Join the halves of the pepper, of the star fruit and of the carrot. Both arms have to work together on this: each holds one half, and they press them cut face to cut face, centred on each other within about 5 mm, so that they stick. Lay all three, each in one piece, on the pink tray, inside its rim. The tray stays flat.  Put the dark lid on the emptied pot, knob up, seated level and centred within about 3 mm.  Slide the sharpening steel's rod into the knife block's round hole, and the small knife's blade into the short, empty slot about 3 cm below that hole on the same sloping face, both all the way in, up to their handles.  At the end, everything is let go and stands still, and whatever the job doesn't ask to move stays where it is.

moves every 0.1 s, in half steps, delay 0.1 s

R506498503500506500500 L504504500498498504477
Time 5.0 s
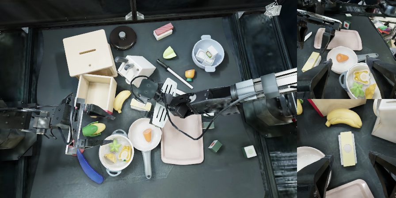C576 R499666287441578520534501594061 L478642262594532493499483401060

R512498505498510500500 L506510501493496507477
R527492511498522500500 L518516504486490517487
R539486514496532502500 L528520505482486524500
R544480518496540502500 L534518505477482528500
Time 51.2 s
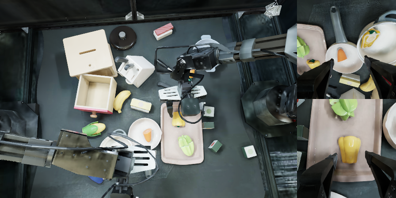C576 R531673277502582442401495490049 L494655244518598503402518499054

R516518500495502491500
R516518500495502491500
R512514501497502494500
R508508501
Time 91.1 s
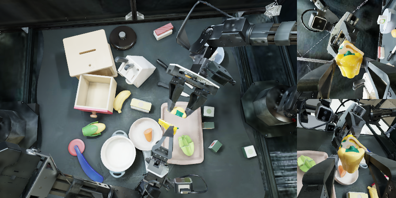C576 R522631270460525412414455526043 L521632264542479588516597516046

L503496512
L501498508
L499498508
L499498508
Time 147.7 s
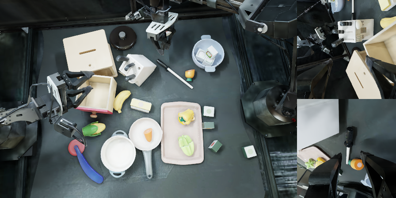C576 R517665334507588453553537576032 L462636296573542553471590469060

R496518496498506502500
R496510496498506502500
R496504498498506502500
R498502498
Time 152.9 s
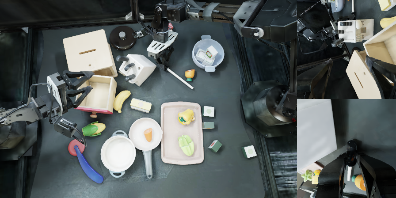C576 R518679325507588452557536574014 L462636296573542553471590469060

R495426508
R491430509506502505490
R493452509506502505490
R493466509504502504490
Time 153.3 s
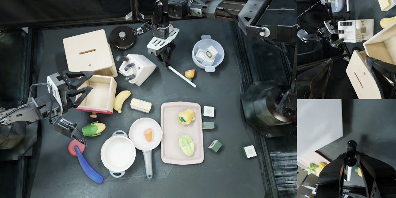C576 R518672325508587452558535574014 L462636296573542553471590469060

R491474509504500504490
R491476509504502504490
R491478507504502504490
R493480507504502504490
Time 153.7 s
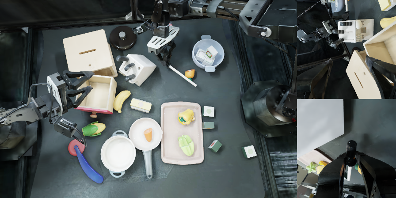C576 R518671325508587452558535574014 L462636296573542553471590469060

R493480507504502504490
R495486506
R498492504
R500496502
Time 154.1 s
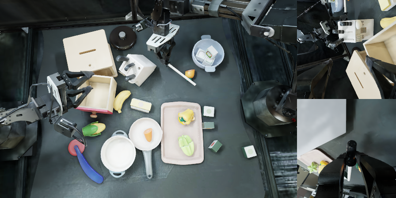C576 R517668326507588453557535574014 L462636296573542553471590468060

hold
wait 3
R496492498504498504490
R491482493507496507490
R480458482519492512490
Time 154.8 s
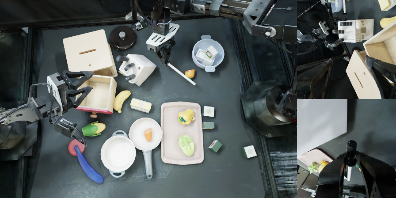C576 R516666327504589455557535575014 L462636296573542553471590469060

R475442471527490517490
R466432458534486521490
R466434458536486522490
R466440458536486522490
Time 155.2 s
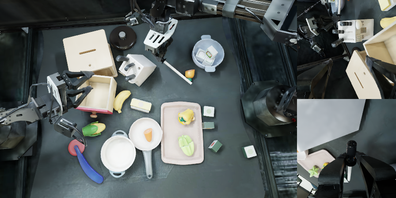C576 R510654323494596473547526584014 L462636296573542553471590468060

R466446460536486522490
R465450462536486522490
R465450464536486522490
R465454464538486522490
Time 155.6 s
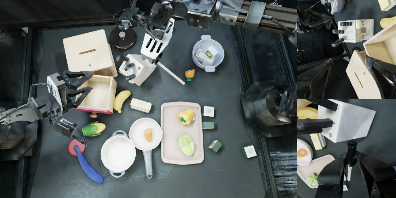C576 R503642317481598494538513592014 L462636296573542553471590468060

R465454464538486522490
R463456464538486522490
R463458464538486522490
R461460466538486522490
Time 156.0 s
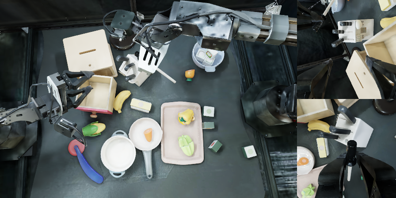C576 R498633312468594511531499595014 L462636296573542553471590468060

R461460466538486524490
R461462466540486522490
R459462466540486522490
R459464464540484522490
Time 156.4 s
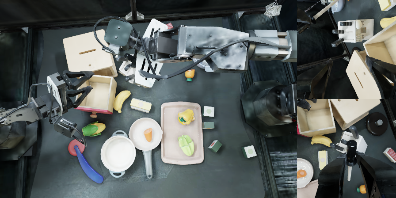C576 R491624307452583529526482595014 L462636296573542553471590468060

R459464464540484522490
R459468464540486522490
R459474464540486522490
R463484466538484520490
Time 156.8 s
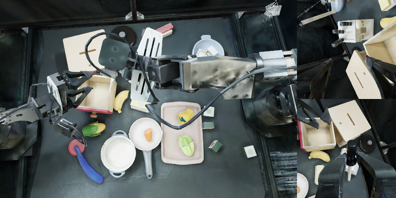C576 R484615301438567542524465591014 L462636296573542553471590468060

R467494471533486515490
R472504475527488511490
R482516482518492504490
R489530489512494499490
